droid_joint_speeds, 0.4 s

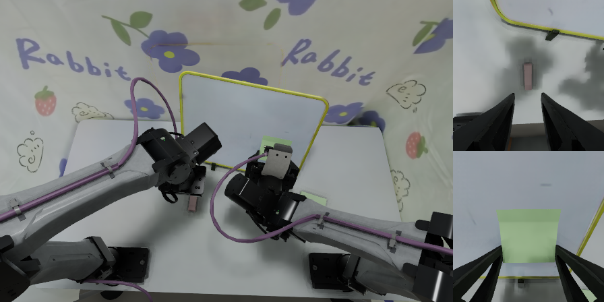R joints 61 92 39 -8 58 56, 272 -114 109, 87 -19 -45, -21 -98 2, 74. L joints -47 92 65 -62 0 -44, 188 108 107, 0 -1 -100, -6 -100 1, 39. Camera 60 0 708, 36 2 -93, 3 -100 -1

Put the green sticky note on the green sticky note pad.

[0.15, -0.20, 0.33, -1.05, -0.31, 0.51, 0.24, 0.00, 0.00, 0.00, 0.00, 0.00, 0.00, 0.55]
